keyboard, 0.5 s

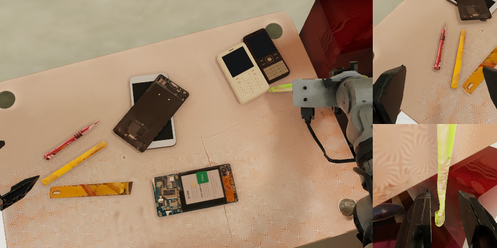R 278 720 334, 11 83 54, -10 -54 84, 28. L -268 646 161, 54 59 60, 75 -1 -66, 79. Camera 735, 0 94 33, 100 0 0

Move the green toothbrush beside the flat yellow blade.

R> x28
